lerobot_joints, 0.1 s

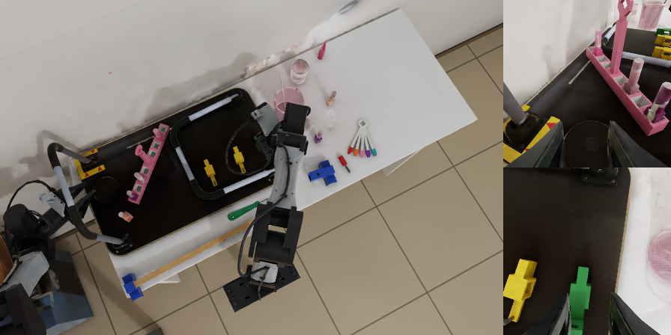R joints -38 102 73 -38 -25 -43, 360 -443 101, 53 11 -84, 17 -98 -2, 32. L joints -4 115 56 30 57 24, 441 74 99, 41 -87 -26, -91 -42 0, 36. Camera 15 -224 1249, 23 -12 -97, -45 -89 0
{"right_j1.pos": -38.1, "right_j2.pos": 101.6, "right_j3.pos": 72.6, "right_j4.pos": -38.5, "right_j5.pos": -24.9, "right_j6.pos": -42.9, "right_grip.pos": 33, "left_j1.pos": -4.5, "left_j2.pos": 115.1, "left_j3.pos": 55.9, "left_j4.pos": 30.5, "left_j5.pos": 57.3, "left_j6.pos": 24.5, "left_grip.pos": 37}

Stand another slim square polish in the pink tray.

{"right_j1.pos": -43.1, "right_j2.pos": 100.0, "right_j3.pos": 72.6, "right_j4.pos": -39.0, "right_j5.pos": -26.3, "right_j6.pos": -44.9, "right_grip.pos": 33, "left_j1.pos": -4.5, "left_j2.pos": 115.1, "left_j3.pos": 55.9, "left_j4.pos": 30.5, "left_j5.pos": 57.3, "left_j6.pos": 24.5, "left_grip.pos": 37}
